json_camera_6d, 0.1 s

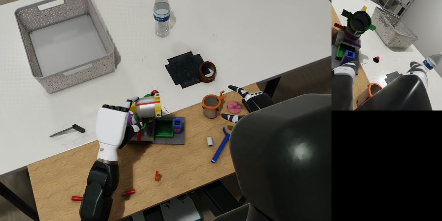R 184 -31 1053, -88 -25 39, 22 -97 -13, 74, tips -18 24 217, -11 112 212, -21 60 145, -42 70 137, -64 81 133. L -73 -7 991, 74 -48 46, -28 -85 -44, 57, tips 22 77 187, 16 152 183, 26 99 132, 45 106 120, 66 117 112. Camera 1107, 0 -48 -88
{"right": {"position": [0.184, -0.031, 1.053], "rotation": [-0.414, 0.030, -0.910, 0.218, -0.967, -0.131], "gripper": 0.074, "thumb": [-0.018, 0.024, 0.217], "index": [-0.011, 0.112, 0.212], "middle": [-0.021, 0.060, 0.145], "ring": [-0.042, 0.070, 0.137], "little": [-0.064, 0.081, 0.133]}, "left": {"position": [-0.073, -0.007, 0.991], "rotation": [-0.608, -0.192, 0.770, -0.284, -0.853, -0.437], "gripper": 0.057, "thumb": [0.022, 0.077, 0.187], "index": [0.016, 0.152, 0.183], "middle": [0.026, 0.099, 0.132], "ring": [0.045, 0.106, 0.120], "little": [0.066, 0.117, 0.112]}}

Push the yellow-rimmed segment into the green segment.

{"right": {"position": [0.150, -0.029, 1.036], "rotation": [-0.298, 0.024, -0.954, 0.188, -0.979, -0.083], "gripper": 0.081, "thumb": [-0.018, 0.024, 0.217], "index": [-0.011, 0.111, 0.212], "middle": [-0.021, 0.060, 0.145], "ring": [-0.042, 0.070, 0.137], "little": [-0.064, 0.081, 0.133]}, "left": {"position": [-0.073, -0.007, 0.991], "rotation": [-0.608, -0.192, 0.770, -0.284, -0.853, -0.437], "gripper": 0.011, "thumb": [0.022, 0.077, 0.187], "index": [0.016, 0.152, 0.183], "middle": [0.026, 0.099, 0.132], "ring": [0.045, 0.106, 0.120], "little": [0.066, 0.117, 0.112]}}
